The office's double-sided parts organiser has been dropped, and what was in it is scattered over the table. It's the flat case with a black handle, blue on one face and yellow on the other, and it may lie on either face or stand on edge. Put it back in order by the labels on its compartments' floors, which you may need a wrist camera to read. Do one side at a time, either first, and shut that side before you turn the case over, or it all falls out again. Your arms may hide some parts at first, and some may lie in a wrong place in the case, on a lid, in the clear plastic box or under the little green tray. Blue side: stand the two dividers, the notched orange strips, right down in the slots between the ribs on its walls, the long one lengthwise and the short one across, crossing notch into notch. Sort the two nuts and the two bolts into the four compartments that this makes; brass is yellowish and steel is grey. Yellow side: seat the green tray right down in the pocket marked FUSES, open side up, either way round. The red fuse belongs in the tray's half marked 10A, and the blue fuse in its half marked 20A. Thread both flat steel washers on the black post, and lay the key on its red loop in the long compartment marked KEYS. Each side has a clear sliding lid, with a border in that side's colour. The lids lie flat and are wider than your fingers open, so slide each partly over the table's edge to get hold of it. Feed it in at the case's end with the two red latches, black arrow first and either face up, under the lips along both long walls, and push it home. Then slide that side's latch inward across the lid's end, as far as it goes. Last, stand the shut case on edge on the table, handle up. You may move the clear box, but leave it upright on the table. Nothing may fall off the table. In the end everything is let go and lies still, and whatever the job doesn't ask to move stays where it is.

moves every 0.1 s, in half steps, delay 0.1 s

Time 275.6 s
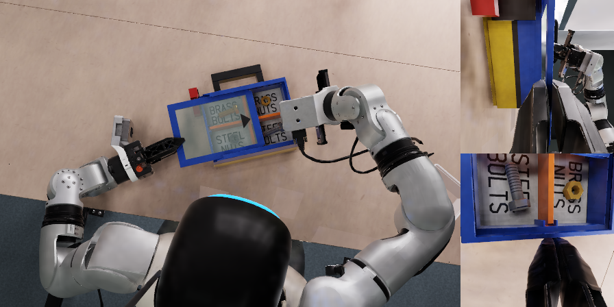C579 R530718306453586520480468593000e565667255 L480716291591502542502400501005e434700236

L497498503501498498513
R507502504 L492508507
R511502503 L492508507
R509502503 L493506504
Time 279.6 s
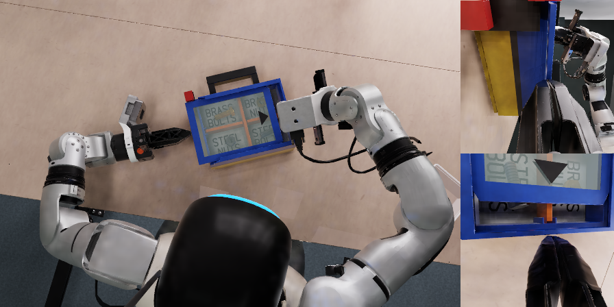C579 R528718306451585519479467592000e565667255 L483717295598502521502400502000e434699252

L522494504
L524494503
L524492503
L523492501
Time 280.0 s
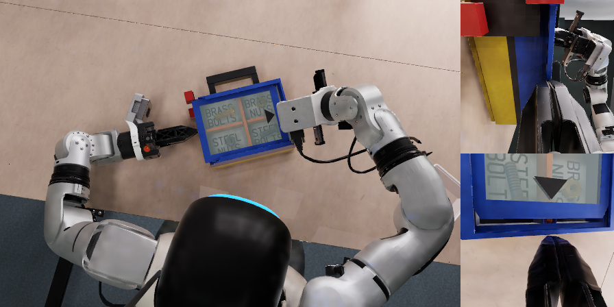C579 R528718306451585519479467592000e565667255 L486717296598502521502400502000e435700253

L521492502
L515494502
L511494501
L510494499
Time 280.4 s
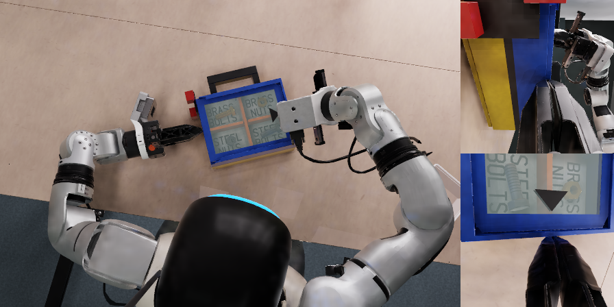C579 R528718306451585519479467592000e565667255 L488717297598502521502400502000e436701253

L510494499
L508494500
L506494498
L506494498
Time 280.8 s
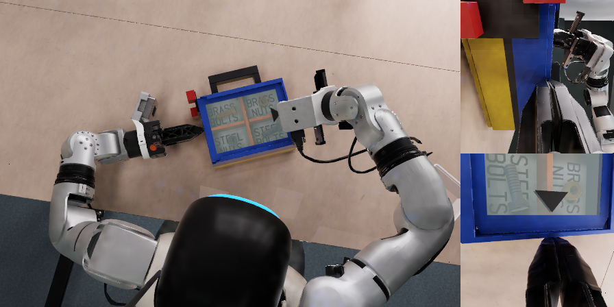C579 R529718306452586519479467592000e565667255 L488717297598502521501400502000e436701253

L504494499
L504496499
hold
hold
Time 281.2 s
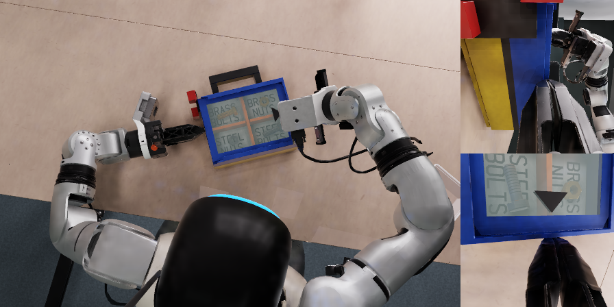C579 R529718306452586520480468592000e565667255 L489717297598501521501400501000e436701253

hold
L482494510
L464488519
L456492541
L460496554496498507500
L469500564496498507500
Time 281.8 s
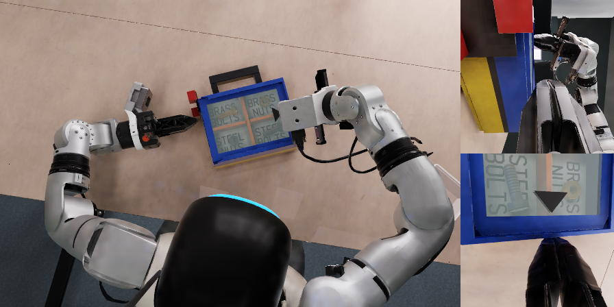C579 R529718306452586520480468592000e565667255 L485712301598497519497400499000e435698259

L470508568494498508500
L470518568492498509500
L470524568493496511500
L477546547491496513500
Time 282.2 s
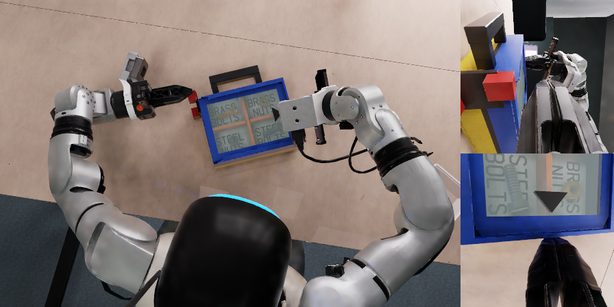C579 R529718306452586520480468592000e565667255 L484709314598495518495400498000e440691272

L486562523493492517500
L487558500492494515500
L484532496495496512500
L487514500498498509500
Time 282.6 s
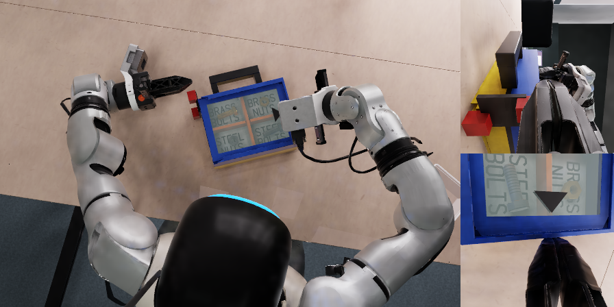C579 R529718306452586520480468592000e565667255 L483715319598498521498400501000e448688281

L492510500498500509500
L492508500500500506500
L491508498498500507500
L494506500
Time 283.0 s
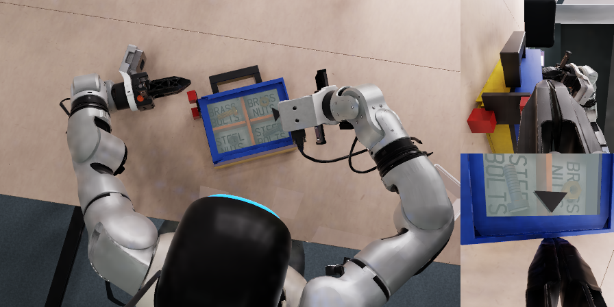C579 R529718306452586520480468592000e565667255 L482715319598500521500400501000e449687281

L496506499
L496504501
hold
hold
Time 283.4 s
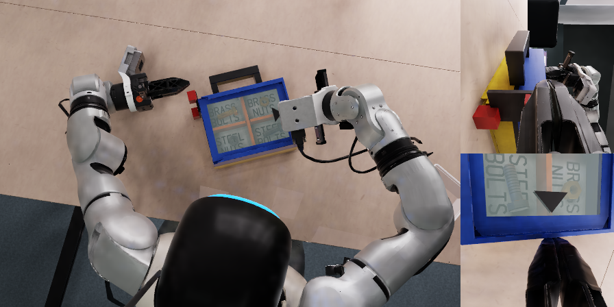C579 R529718306452586520480468592000e565667255 L482716319598502521502400502000e449687282

hold
L499500502
L497502503502502499500
L498500501502500499500
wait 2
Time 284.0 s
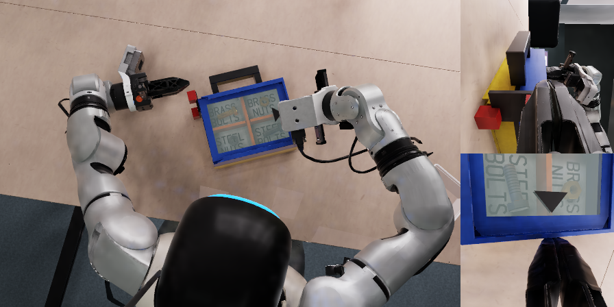C579 R529718306452586520480468592000e565667255 L482716319598502521502400501000e449687282

hold
hold
hold
L501502496
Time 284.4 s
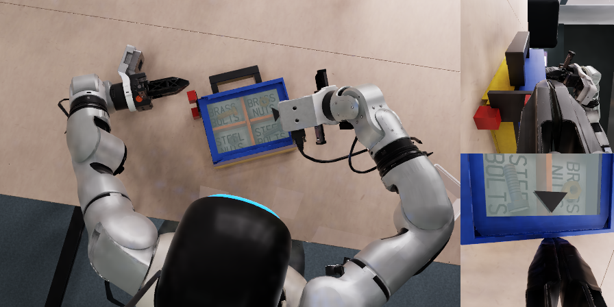C579 R529718306452586520480468592000e565667255 L482716319598502521502400501000e448688281

L503502491
L505500488499502498500
L507490489
L510490484
